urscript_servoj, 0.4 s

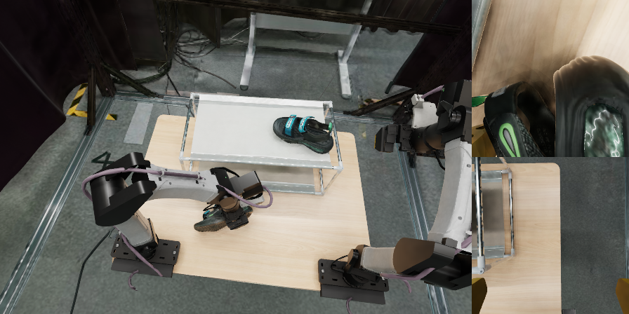R joints -12 76 97 -84 -5 -11, 273 -354 315, 46 -1 -89, 0 -100 1, 94. L joints -62 90 48 -36 -5 1, 154 60 42, 19 -13 -97, -87 -47 -11, 73. Camera -182 39 904, 52 4 -85, 11 -99 3
servoj([-0.2142, 1.3346, 1.6932, -1.4630, -0.0853, -0.1931]) # right
rq_move(0) # right
servoj([-1.0804, 1.5793, 0.8461, -0.6361, -0.0950, 0.0164]) # left
rq_move(56) # left

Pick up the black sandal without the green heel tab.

servoj([-1.1021, 1.5308, 0.9480, -0.7990, -0.1434, -0.0011]) # left
rq_move(165) # left
